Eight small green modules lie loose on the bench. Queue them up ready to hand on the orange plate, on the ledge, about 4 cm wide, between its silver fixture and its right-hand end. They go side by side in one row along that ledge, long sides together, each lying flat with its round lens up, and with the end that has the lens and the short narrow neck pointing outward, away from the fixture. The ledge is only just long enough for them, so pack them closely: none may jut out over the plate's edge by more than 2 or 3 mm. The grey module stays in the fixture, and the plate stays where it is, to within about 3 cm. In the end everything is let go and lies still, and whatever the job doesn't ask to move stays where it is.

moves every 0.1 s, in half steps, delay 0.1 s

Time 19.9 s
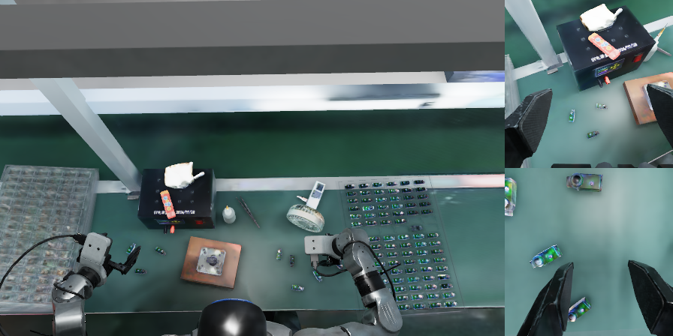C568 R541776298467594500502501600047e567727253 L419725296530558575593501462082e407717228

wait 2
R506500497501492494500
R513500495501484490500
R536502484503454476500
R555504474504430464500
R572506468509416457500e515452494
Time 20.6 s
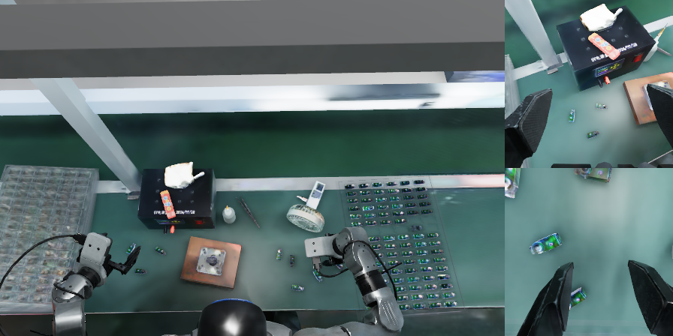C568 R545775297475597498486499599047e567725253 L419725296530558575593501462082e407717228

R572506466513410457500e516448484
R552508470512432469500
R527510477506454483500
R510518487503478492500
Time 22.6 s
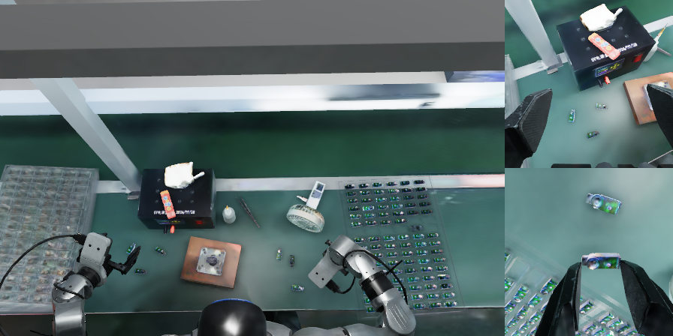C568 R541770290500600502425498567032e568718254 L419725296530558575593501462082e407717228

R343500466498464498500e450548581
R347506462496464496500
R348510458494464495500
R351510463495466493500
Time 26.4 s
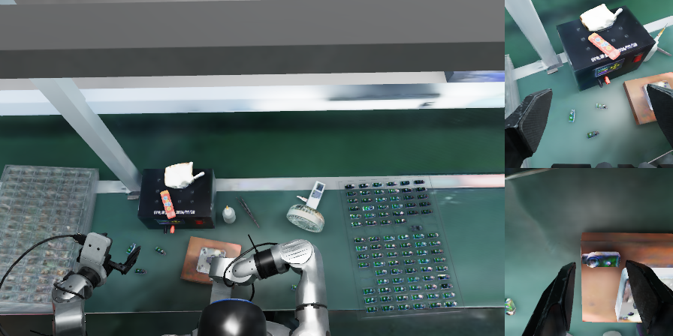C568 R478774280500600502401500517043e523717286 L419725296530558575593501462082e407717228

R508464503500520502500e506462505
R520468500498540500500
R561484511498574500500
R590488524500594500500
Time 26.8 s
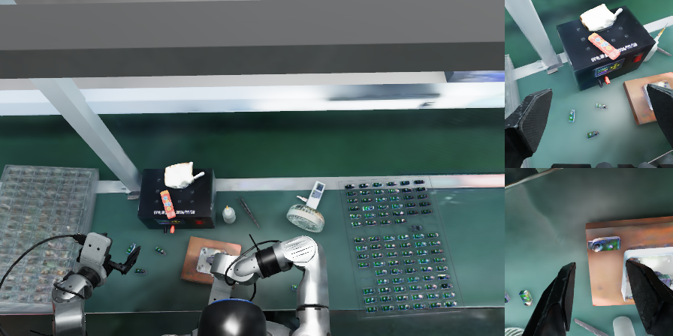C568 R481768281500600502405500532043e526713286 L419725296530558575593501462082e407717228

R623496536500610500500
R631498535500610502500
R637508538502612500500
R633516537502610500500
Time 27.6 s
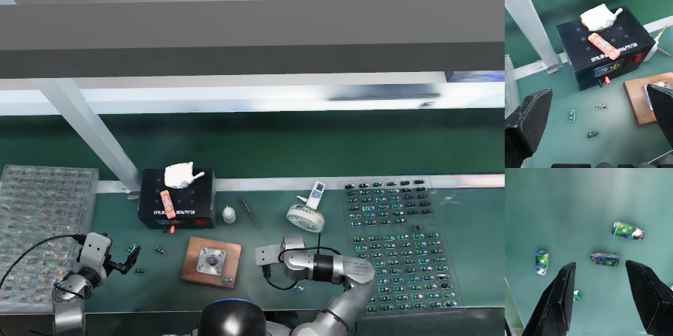C568 R521774292503600498499502600043e554719275 L419725296530558575593501462082e407717228

R507512509504514500500
R501506506502506500500
hold
hold
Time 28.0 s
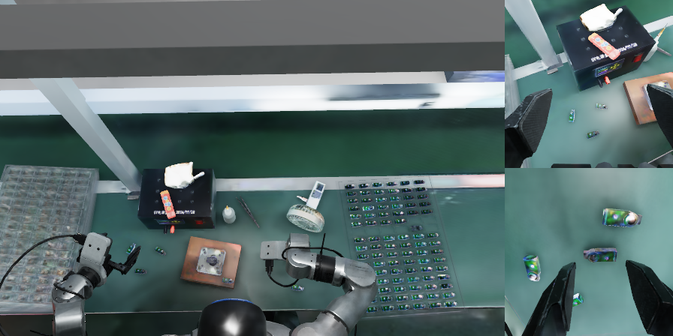C568 R523776294502600499510501599043e555722273 L419725296530558575593501462082e407717228

hold
hold
R502514500
R504528500500498500500
R504526502
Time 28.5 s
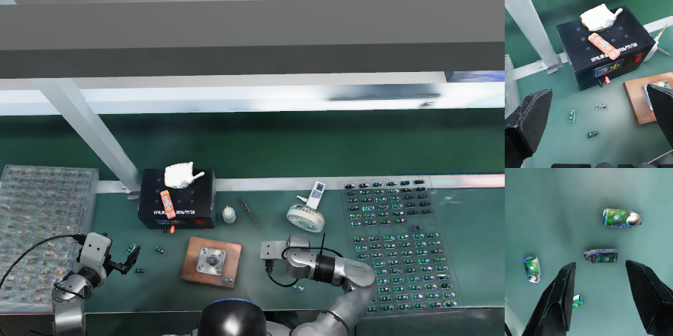C568 R523778293502600498511502599043e555723273 L419725296530558575593501462082e407717228

R504518504
R502508504502498498484
R502506502502498498484
R502502502502498498491
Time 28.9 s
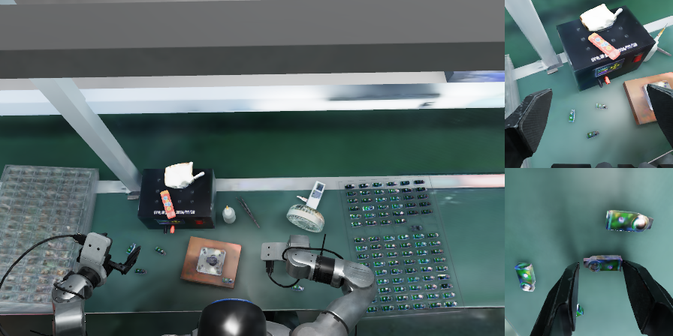C568 R523780294502600498510501599034e555724272 L419725296530558575593501462082e407717228

R502500502502498500495
R502480500500494500495
R500460500500490500495
R476446497502462498505
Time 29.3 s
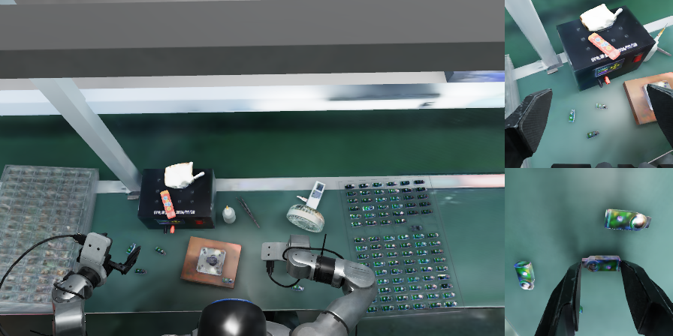C568 R523777294502600500508500600032e555722273 L419725296530558575593501462082e407717228

R453446487500434500500
R413464472498406500500
R387482467498392498500
R367496465498386498500
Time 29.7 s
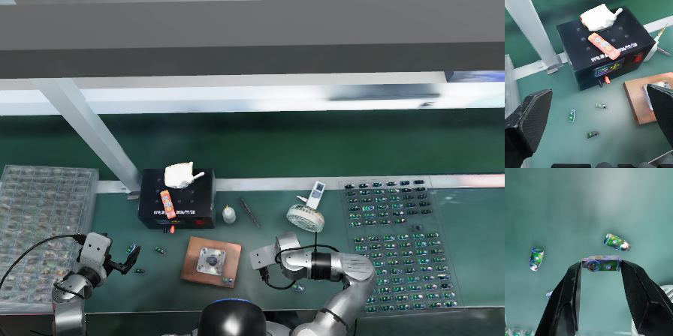C568 R512770292501600501469500595032e551716277 L419725296530558575593501462082e407717228

R367502467500388496500
R376504472500390498500
R384504475502392498500
R423508487502414498500
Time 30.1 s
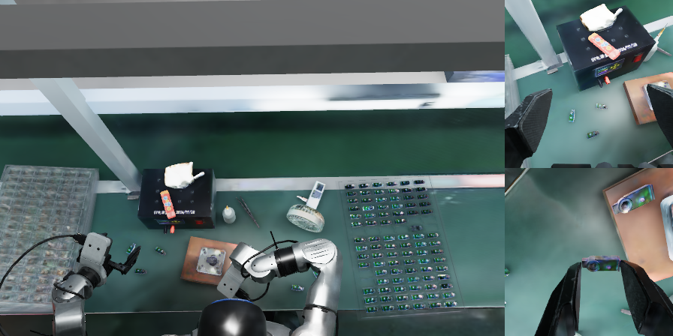C568 R486770284500600501411500546032e532714286 L419725296530558575593501462082e407717228

R454512495502436498500
R485512504502468498500
R492510503502484500500
R497504506e494488501
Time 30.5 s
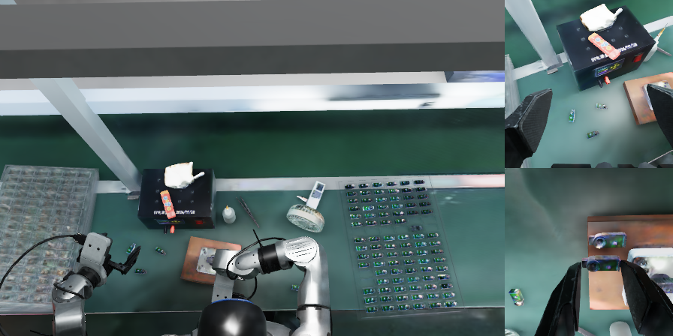C568 R480772283501600501402500520032e525714286 L419725296530558575593501462082e407717228

R498502504e494488501
hold
hold
hold
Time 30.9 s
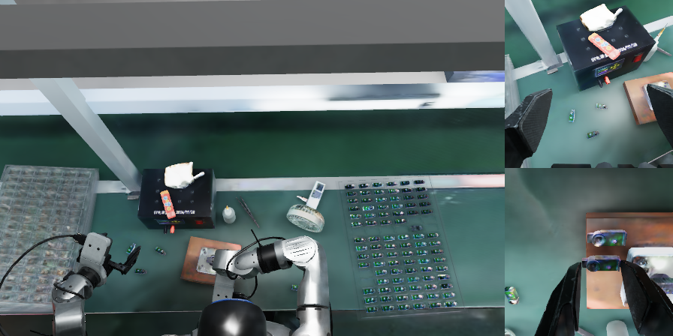C568 R480772284500600502402500519032e524713286 L419725296530558575593501462082e407717228

hold
hold
hold
hold
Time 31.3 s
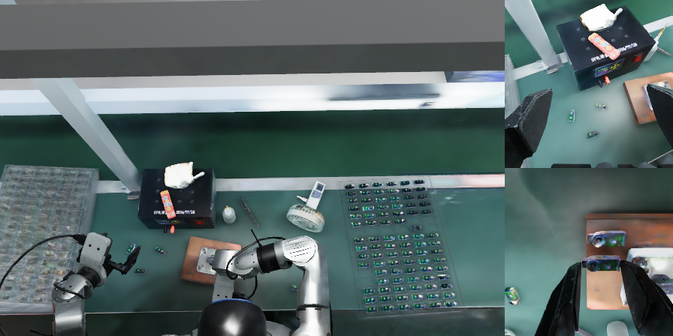C568 R480772284500600502402500519032e524713286 L419725296530558575593501462082e407717228

R497508494
R493516489
R491514489
R493510491
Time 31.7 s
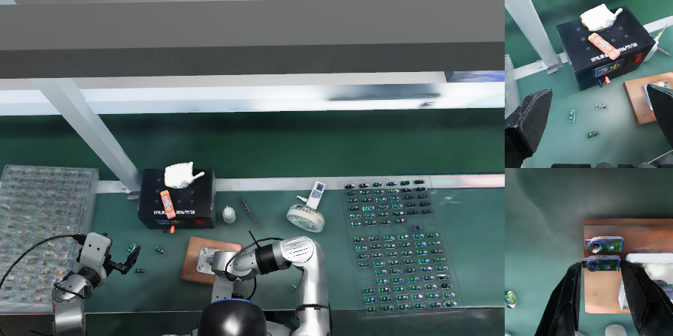C568 R479774282500600501402500518032e523713286 L419725296530558575593501462082e407717228

R494506497
R492504499
R496504500500500500514
R498504500500500502505
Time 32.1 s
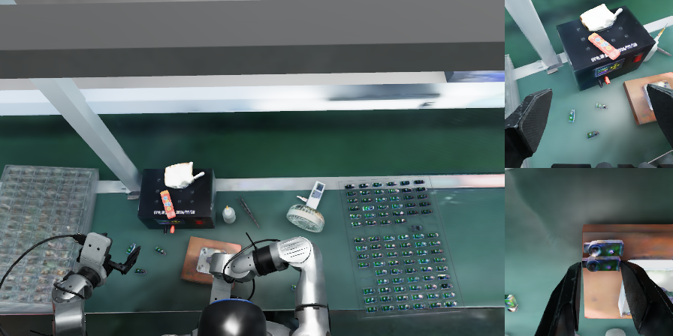C568 R479774282502600501402502519034e522714286 L419725296530558575593501462082e407717228

R496500500
R494496499501500506500
R496482500
R496470500
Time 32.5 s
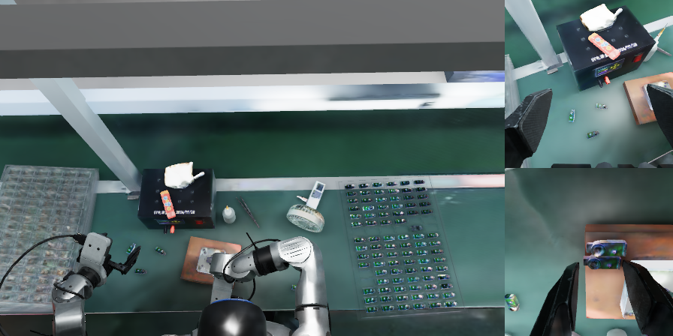C568 R479773282501600502402501519036e523713286 L419725296530558575593501462082e407717228

R508464499
R519468494
R562480489
R595490481e592474486
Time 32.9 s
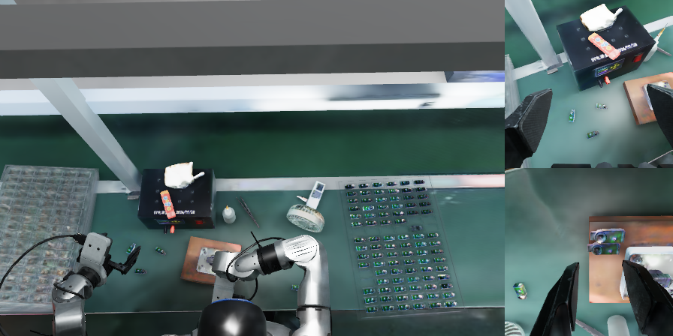C568 R482768282500600502402500519036e527710286 L419725296530558575593501462082e407717228

R632498475500500502510e626474468
R643504464498496500510
R647518462498494500505
R641530462498490500500
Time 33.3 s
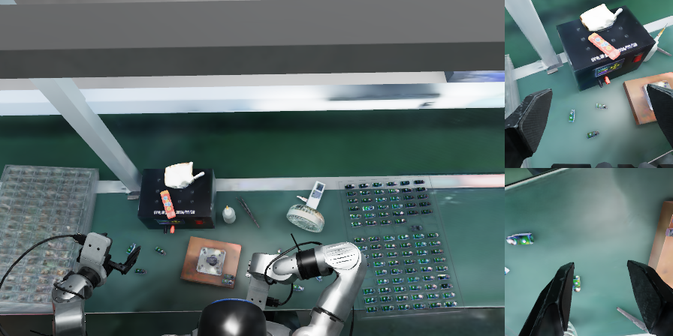C568 R508767280500600503403500525046e549705278 L419725296530558575593501462082e407717228

R619544465496490500500
R594550468496490500500
R551546476496490500500
R530538487496494498500
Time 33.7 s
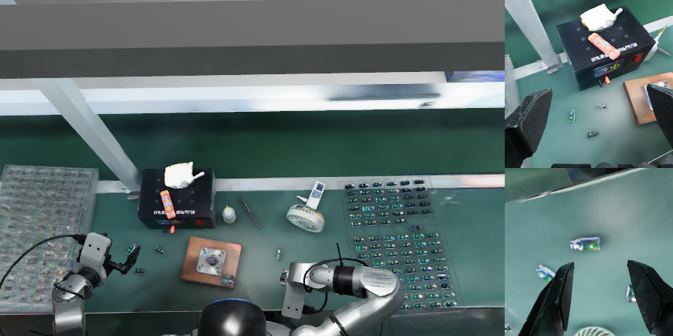C568 R524773276500600503403499523046e562703266 L419725296530558575593501462082e407717228

R509524491e504520496
R507514491e505516494
R505504494
R504502498
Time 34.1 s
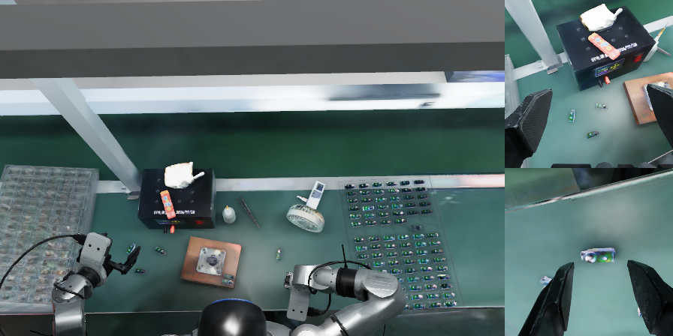C568 R526777275499600501402499521046e564705265 L419725296530558575593501462082e407717228

R507504495
R507504495
R505504494
R503504494
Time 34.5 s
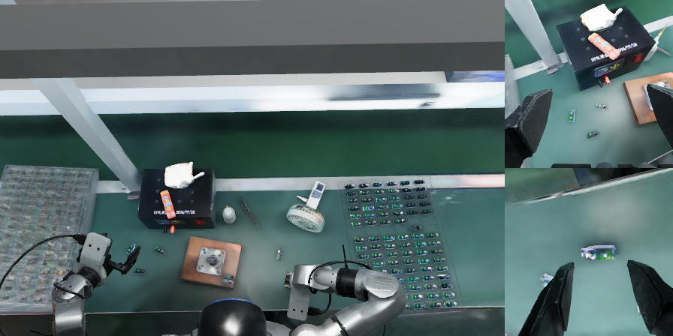C568 R526777275499600502402499520046e564705265 L419725296530558575593501462082e407717228

R503502494
hold
hold
hold
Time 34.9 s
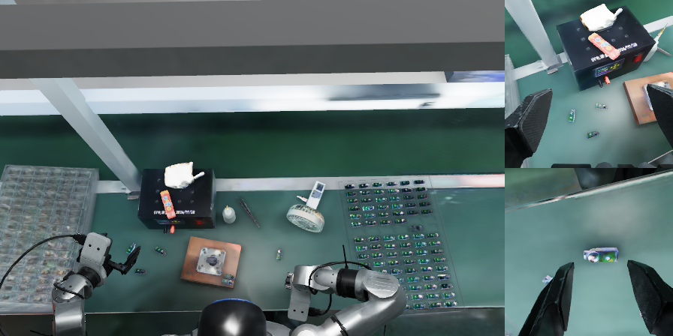C568 R526777275500600501402500520046e564706264 L419725296530558575593501462082e407717228

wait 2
R500510500500496500500
R498520502500494500500
R498522504502494500500
R500518504
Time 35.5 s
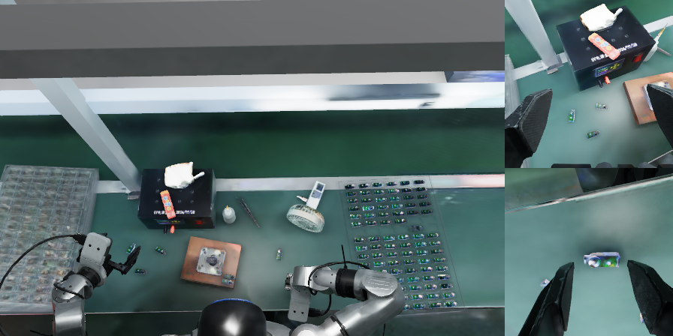C568 R526779274500600501402500518046e563707265 L419725296530558575593501462082e407717228

R502508504502500500481
R500504502500500500481
R498500502500500500489
R500500502500500500495
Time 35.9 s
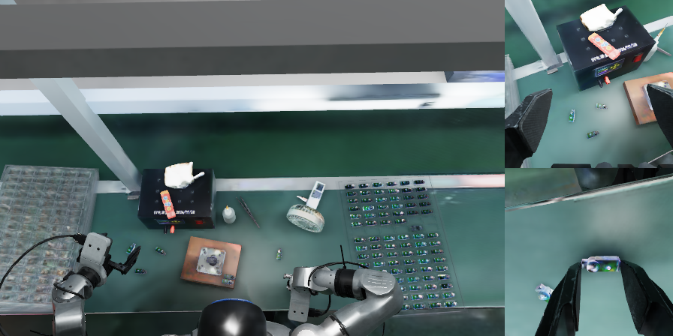C568 R526780275500600502402499517032e563707265 L419725296530558575593501462082e407717228

R498478502500500500495
R498458502500500500495
R473444505500500502505
R447444506
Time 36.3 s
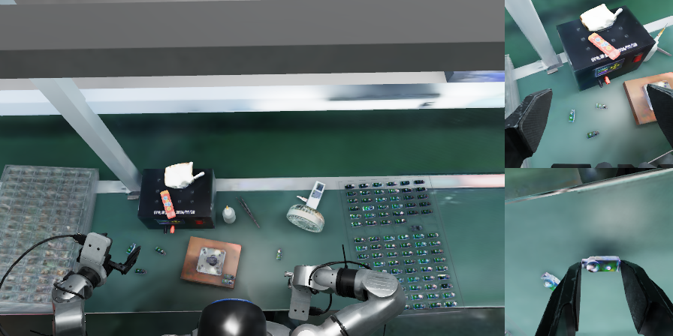C568 R526775276501600503401501517032e561706267 L419725296530558575593501462082e407717228

R401460519
R374474530
R353488538498506500500e382546597
R356490548500512498500e371540576
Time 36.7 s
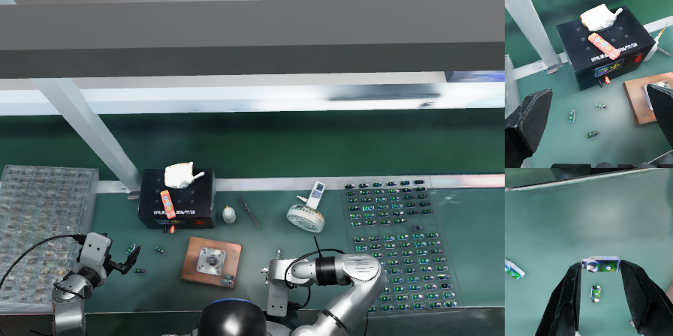C568 R509771278500600501401500512032e552707276 L419725296530558575593501462082e407717228

R360492548502514502500
R372492550502514500500
R409496538502510502500
R442500530502508502500
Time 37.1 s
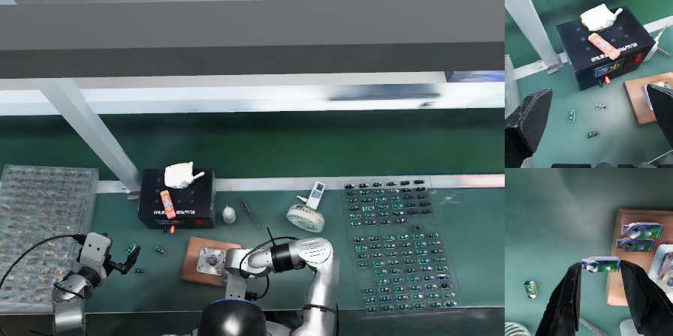C568 R483771285501600501401501516032e531714286 L419725296530558575593501462082e407717228

R476502519502506502500
R483502508
R491498505e492486501
R492496503e494484501
